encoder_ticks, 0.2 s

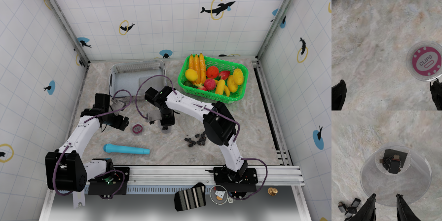R joints 54 119 101 -72 0 -44, 242 15 93, 0 0 -100, 99 12 0, 22. L joints -4 68 43 -43 9 19, 255 264 98, 37 -17 -91, -41 -91 0, 92. Camera -176 -29 971, 48 5 -87, 2 -100 -5
2667,3407,3201,1226,2044,1543,22,2000,2820,2534,1560,2145,2263,92

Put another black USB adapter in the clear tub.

2590,3184,2924,1269,2047,1229,32,2000,2820,2534,1560,2145,2263,92
